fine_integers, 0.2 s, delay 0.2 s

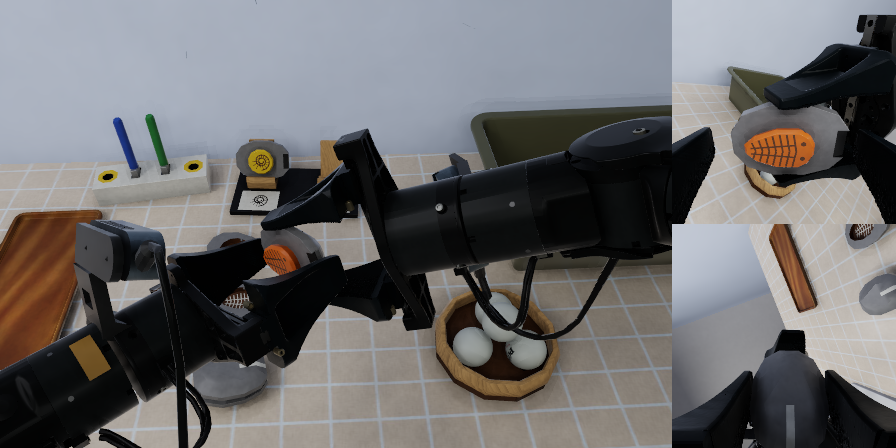R 279 59 222, 17 89 -42, -36 -34 -87, 54. L 271 68 219, 65 -75 -8, -63 -60 50, 95. Camera 10 27 525, 70 1 -71, -1 -100 -2
27910,5867,22157,-19480,4805,714,5381,27118,6754,21870,18027,-3016,13086,9537

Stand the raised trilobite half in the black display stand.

27924,5862,22152,-19480,4813,709,3830,27089,6568,22042,17950,-3085,13071,5646
